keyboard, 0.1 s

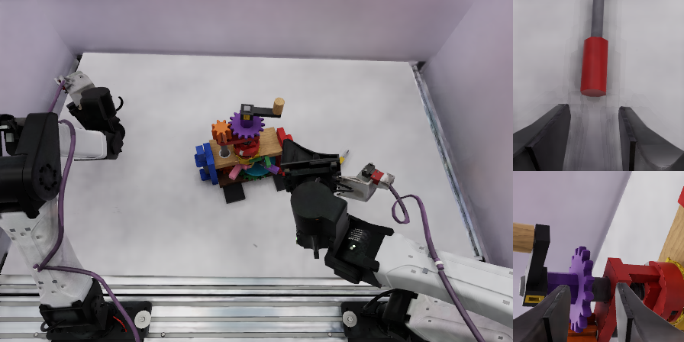R 86 484 299, 7 14 99, 29 95 -15, 26. L -434 669 509, -65 33 68, 72 0 69, 29. Camera 704, 3 89 46, 100 -3 0

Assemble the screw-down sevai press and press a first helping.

R> d8 f7 s2 k2 e1 l3 L> x1
